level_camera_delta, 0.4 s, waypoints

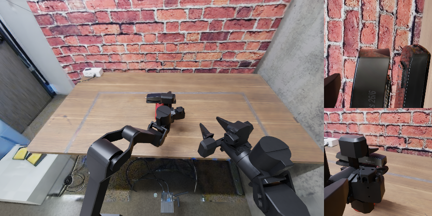R 164 380 284, -41 7 91, 91 2 41, 68. L 36 483 519, 20 -2 98, 6 100 1, 79. Camera 637, -1 73 69, 100 1 0

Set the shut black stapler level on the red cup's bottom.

R500500500500500500499 L500498495501500500501
